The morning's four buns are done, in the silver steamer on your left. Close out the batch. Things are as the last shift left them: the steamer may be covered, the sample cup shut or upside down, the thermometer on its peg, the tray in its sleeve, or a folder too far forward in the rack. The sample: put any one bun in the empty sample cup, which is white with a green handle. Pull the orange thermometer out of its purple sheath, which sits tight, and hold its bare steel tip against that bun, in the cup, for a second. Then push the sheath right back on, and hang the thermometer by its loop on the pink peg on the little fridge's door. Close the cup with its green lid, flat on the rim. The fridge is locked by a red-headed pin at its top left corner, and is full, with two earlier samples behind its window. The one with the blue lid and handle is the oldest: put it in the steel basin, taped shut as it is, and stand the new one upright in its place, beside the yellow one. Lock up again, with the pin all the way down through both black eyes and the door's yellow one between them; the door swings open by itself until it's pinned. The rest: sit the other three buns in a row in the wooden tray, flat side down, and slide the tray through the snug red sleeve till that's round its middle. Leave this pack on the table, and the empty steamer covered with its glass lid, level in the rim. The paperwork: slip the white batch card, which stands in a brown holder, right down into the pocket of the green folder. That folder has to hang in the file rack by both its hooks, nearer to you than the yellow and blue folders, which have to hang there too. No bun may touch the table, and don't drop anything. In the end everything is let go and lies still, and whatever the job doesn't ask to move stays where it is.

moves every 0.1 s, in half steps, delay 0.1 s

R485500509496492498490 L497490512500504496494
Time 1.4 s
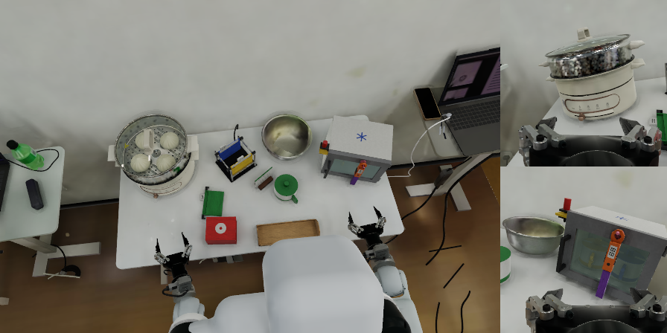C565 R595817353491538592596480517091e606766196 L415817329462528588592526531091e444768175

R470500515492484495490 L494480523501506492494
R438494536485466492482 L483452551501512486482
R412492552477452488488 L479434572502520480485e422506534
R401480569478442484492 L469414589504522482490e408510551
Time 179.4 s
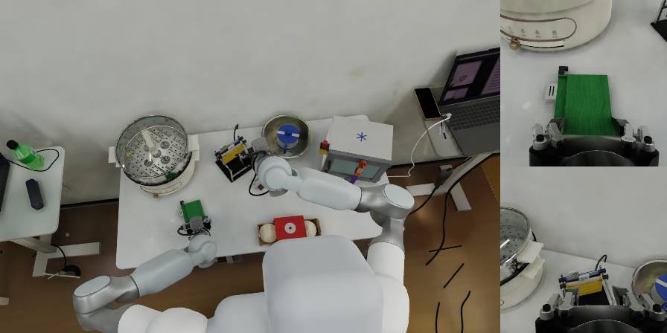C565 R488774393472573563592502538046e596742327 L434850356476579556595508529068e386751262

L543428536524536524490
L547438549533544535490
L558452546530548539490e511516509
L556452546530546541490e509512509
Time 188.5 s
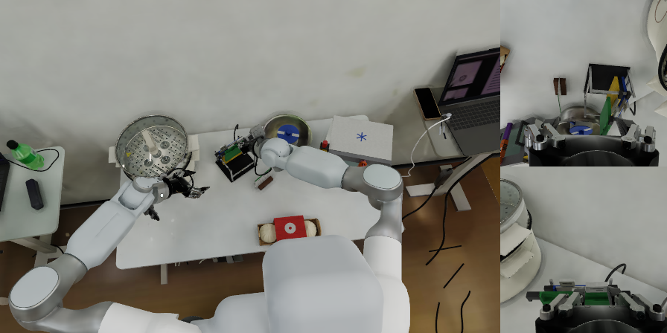C565 R479806420456571555580504560029e588725335 L449791375555567550434499575081e377701261

R500566496
R500570496
R501566494
R501558494
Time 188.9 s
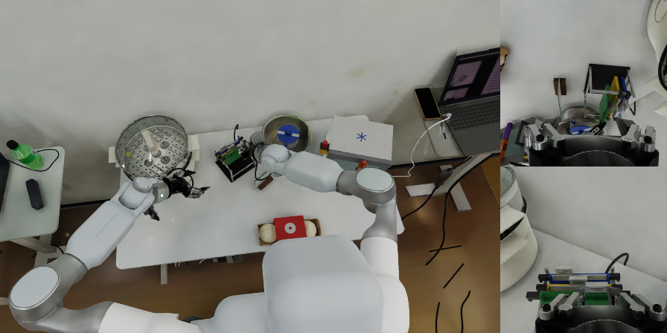C565 R479818420456571555580504560029e585731334 L449791375555567550434499575081e377701261

R500542496
R500532496
R500516498
R500510498
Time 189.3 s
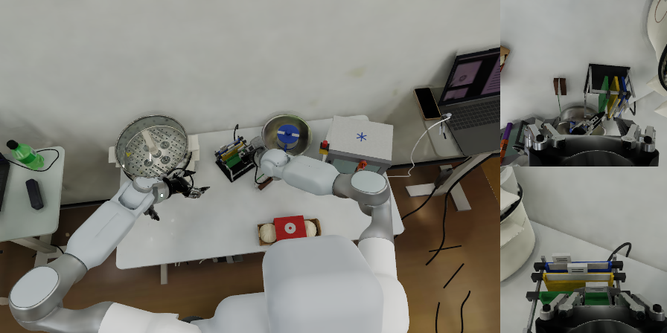C565 R479825420456571555580504560029e583734334 L449791375555567550434499575081e377701261

R500510496498500500514
R502510496498500500515
R503510494498500500513
R502506496
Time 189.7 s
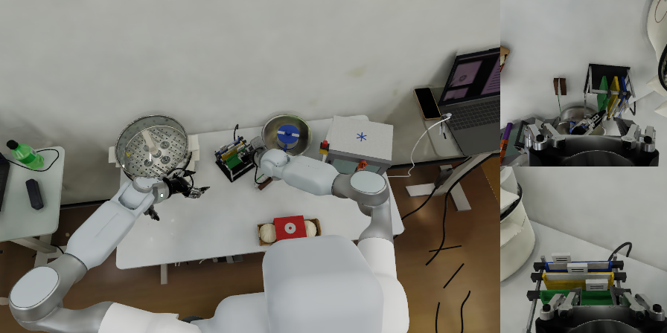C565 R479826420456571554580504560041e582734334 L449791375555567550434499575081e377701261

R502504496
R502504498
hold
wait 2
R507488491 L516508504500500502481
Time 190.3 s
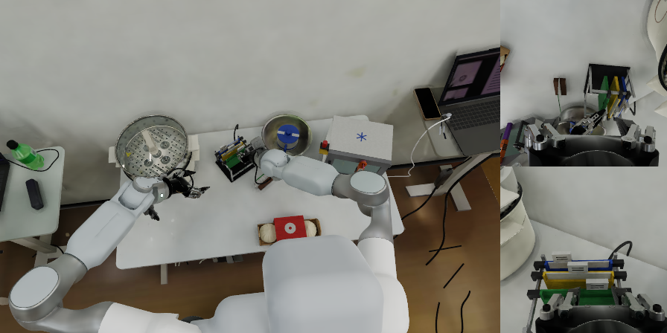C565 R479826420456572554580504560043e583734334 L449791375555567550434499575081e377701261

R514474483 L531518509498500504481
R520446476 L571540515493504505476
R527428471 L596554524493504505486
R546428458506498505500 L608564525493504507492
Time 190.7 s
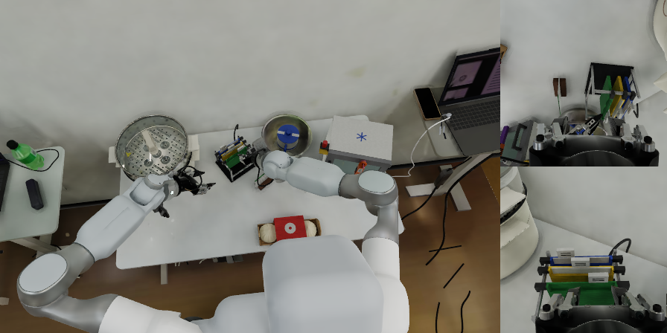C565 R482821415456572553580504560043e590732332 L458795379553569549433499574057e381701270

R565436450509494507500e608482463 L608568527491502507500
R592452441513490509500e631490441 L612568527491502509500e560538604
R605460436513490511500 L609568531493502509500e567548599
R616472429511490511500 L610564529493502505484
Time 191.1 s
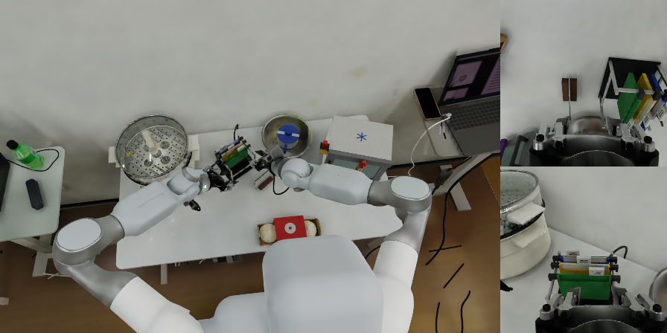C565 R493809403448565555575504566043e610727325 L479809385549574545434498575053e392704292

R614470429513488511500 L604564528491502507484
R613472431513488509500 L576546522493502505474
R611472435513490509500e602486386 L553530515498502504482
R585480454509494507500e571494409 L519516508500498502489
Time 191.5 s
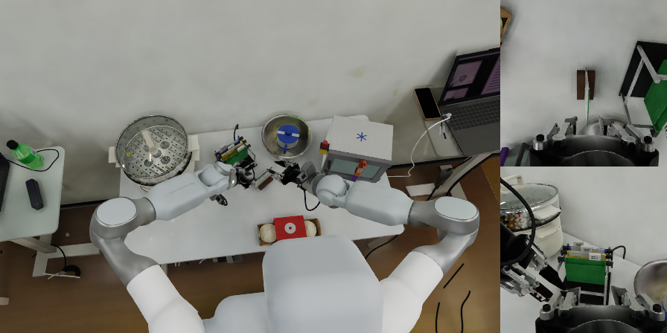C565 R510803390438557555568504573043e630723309 L497818390547578541435499576033e405711307

R561490470504500504500 L510506499
R527490487
R510492497 L504500496
R500494500 L504500496
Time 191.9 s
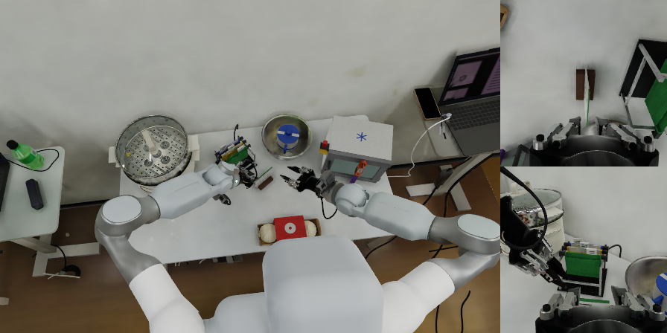C565 R523801383435552555566503575043e641722296 L499820391545579542434498575023e407712309

R498494502 L504500496
R496494502 L502502498
R496496502
R498496502
R498496502
hold
L506510505
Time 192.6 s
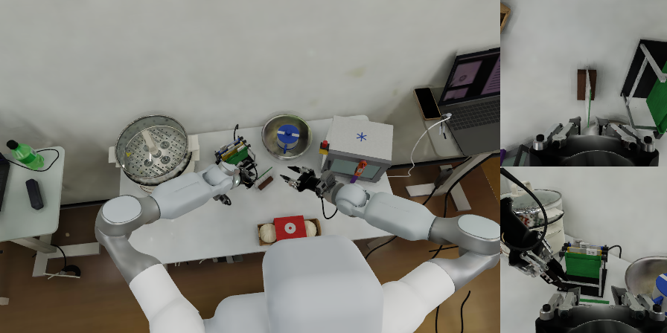C565 R523801383435552555566503575043e641722296 L499821391546578542434499575023e408713309

L509520511
L517538516
L522548524498500502500
L522554522
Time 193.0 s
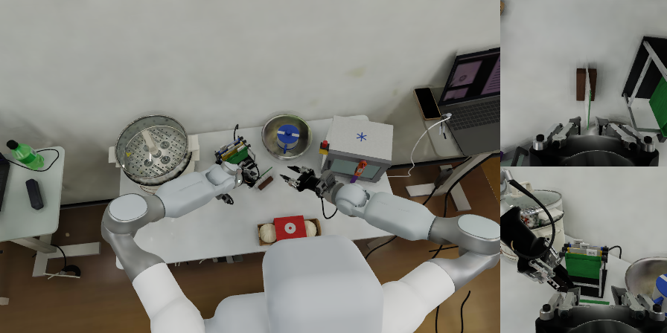C565 R523800383435552555566503575043e641722296 L502825394546578542434499575023e411715311

L520550524
L512540517
L509528513
L503516506
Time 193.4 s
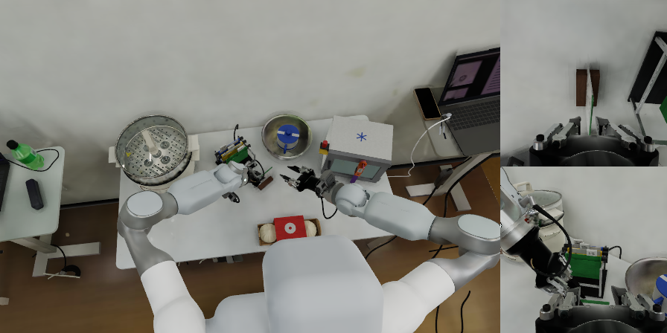C565 R523800383435552555566503575043e641722296 L506834398546579541434499575023e418721315

L502508502
L500504500500500500477
L500502500500500500477
L500502500500500500487
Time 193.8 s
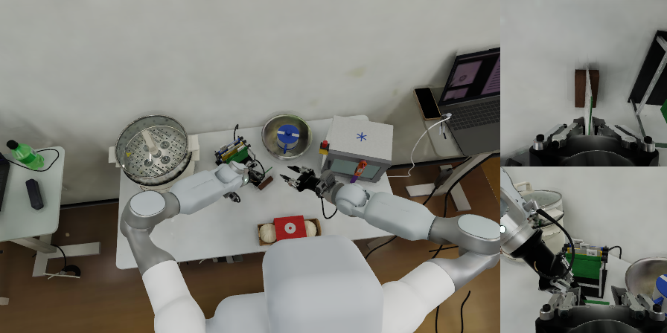C565 R523800383435552555566503575043e641722296 L506835398546579541434499575007e419722316

hold
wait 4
L500488500
L500474498
L500444500
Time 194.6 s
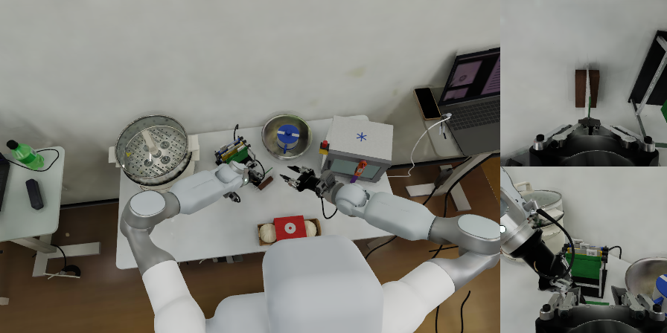C565 R523800383435552555566503575043e641722296 L506834398545579541434499575002e419721315

L498420504
L486402515502500496499
L472396521505502494499
L455398530507504495499
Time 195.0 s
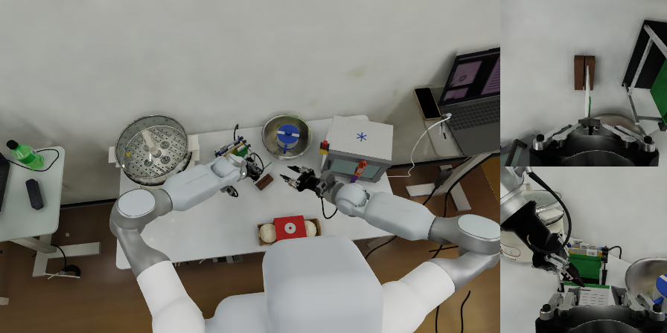C565 R523800383435552555566503575043e641722296 L504820399547578541434500575002e414713313

L446400535507506495499
L429418543507506491499
L412434552509506491499
L404480553509504493499
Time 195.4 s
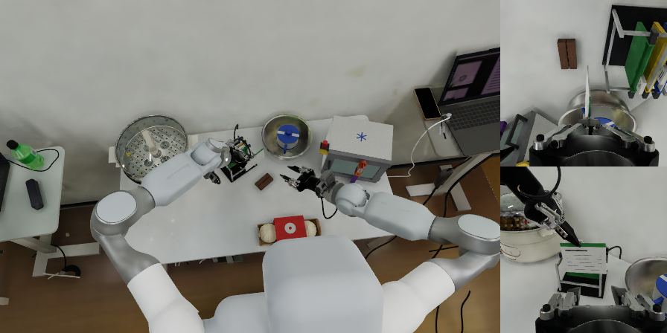C565 R523800383435552555566503575043e641722296 L493802405554574541439500579002e407706308

L414512552509506491499
L435532532505502494499
L450530521502498498499
L483510508
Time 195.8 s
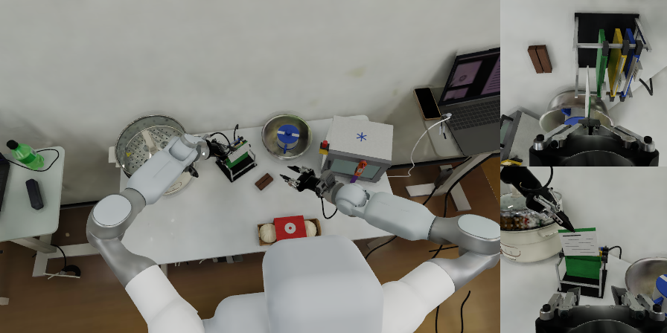C565 R523800383435552555566503575043e641722296 L479804413559569543442499581002e405708306

L493504505
hold
hold
L502496500
L502496500
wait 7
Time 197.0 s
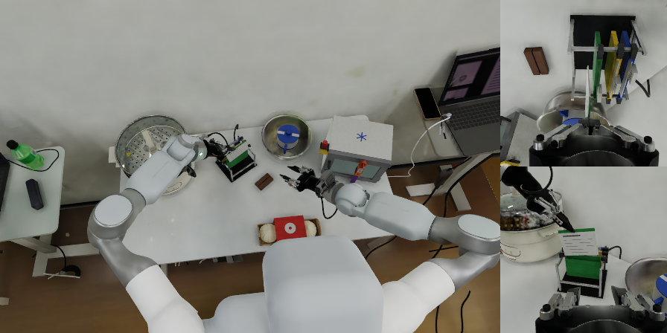C565 R523800383435552555566503575043e641722296 L478804414559568543442499581002e405709306

L497510506
L495520512500498500499
L492530515500496502499
L494534516500496504499
L490522517
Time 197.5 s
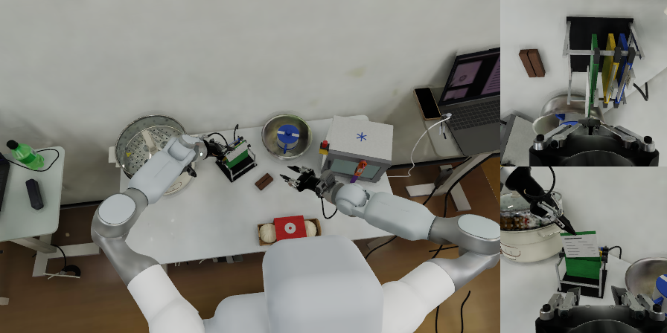C565 R523800383435552555566503575043e641722296 L477808416558569544441499580002e406711308

L486512515
L481506508
L484506496
L492508497495500506499
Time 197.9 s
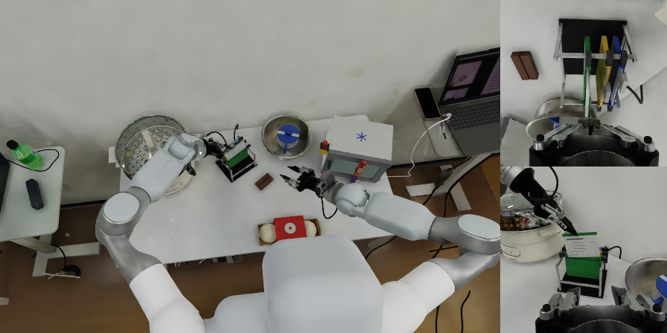C565 R523800383435552555566503575043e641722296 L475810418557569544440498580002e408712309

L498510502493498511499
L507504509493500513499
L507504509493500511499
L503506510493500511499
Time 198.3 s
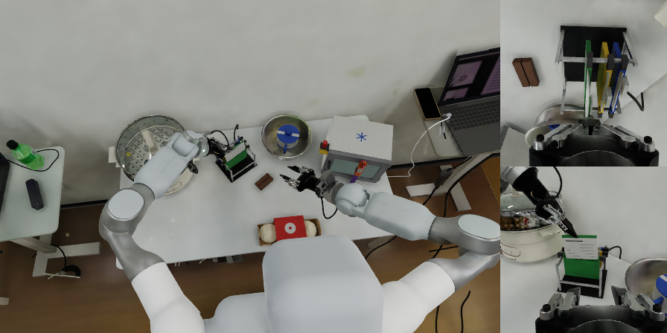C565 R523800383435552555566503575043e641722296 L475811418553574541440499580002e410711311

L503508508493500511499
L501510508495500508499
L495514506
L492516503
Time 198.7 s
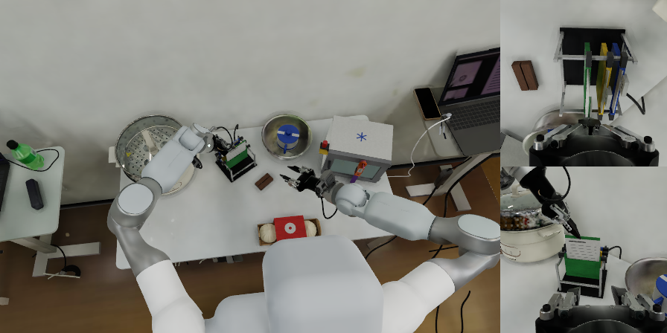C565 R523800383435552555566503575043e641722296 L476812420548579537440498580002e416710314

L496518500
L500518500
L500516500
L498510502
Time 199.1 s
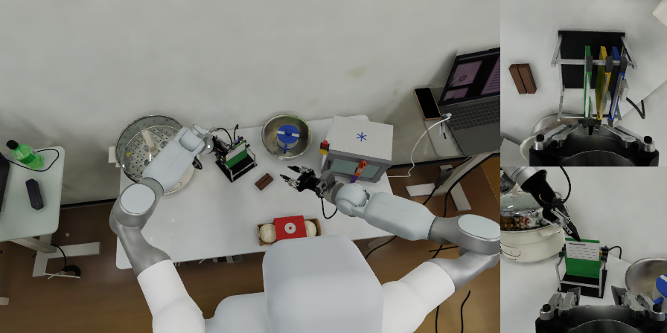C565 R523800383435552555566503575043e641722296 L476815420548579537440499580002e417711315

L498504502
L498504500
L498504500
L498504500
hold
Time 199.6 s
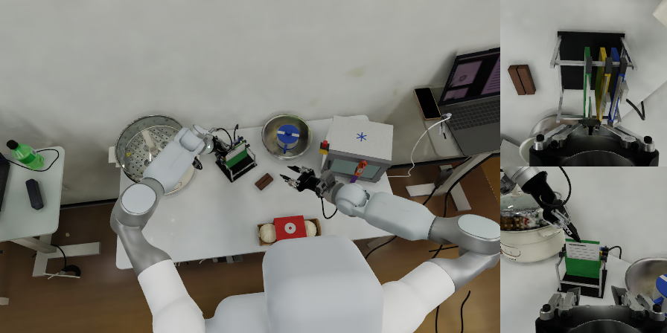C565 R523800383435552555566503575043e641722296 L476816420548579537440498580002e417712315

hold
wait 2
L500512500
L500522500
L500538498
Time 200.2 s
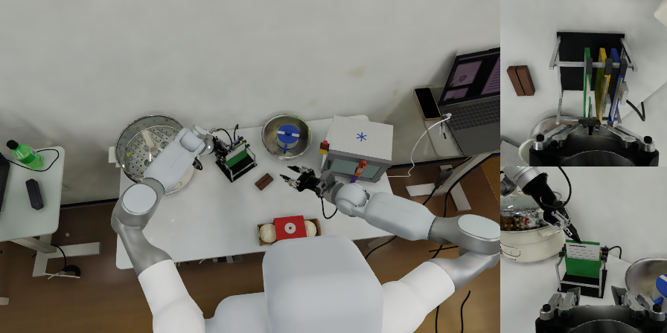C565 R523800383435552555566503575043e641722296 L476817420548579537440498580002e417713315

L500544500
L498540498
L498530500
L498516502
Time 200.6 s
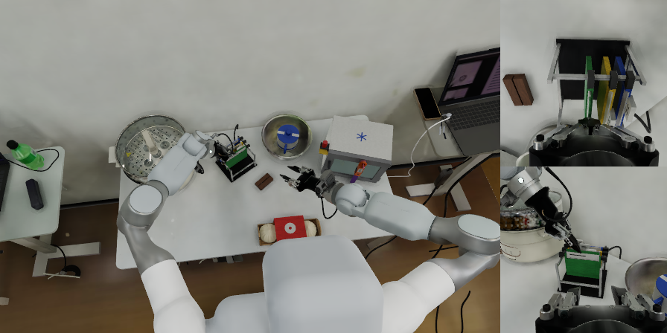C565 R523800383435552555566503575043e641722296 L476825420548580537440498580002e419717316

L498506502
L498502502500500500514
L500502500500500500511
L500502498500500500508
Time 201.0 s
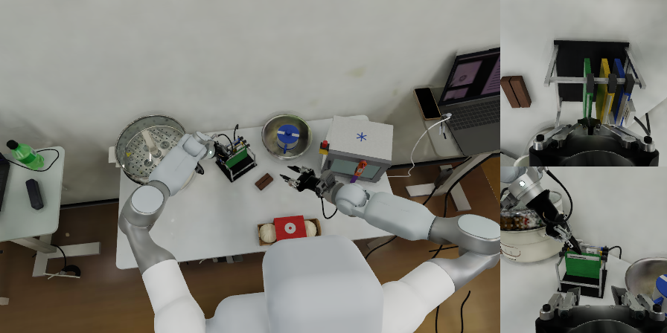C565 R523800383435552555566503575043e641722296 L476826420548579537440498580003e420718316

L500504496
L500504496
L500502496
L500502496
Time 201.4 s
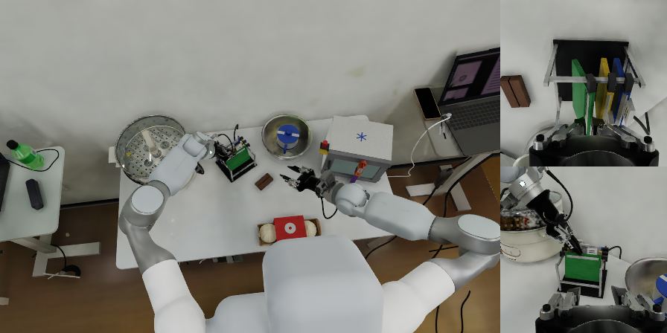C565 R523800383435552555566503575043e641722296 L476826421548579538440498580011e420718316

L500502496
hold
hold
hold
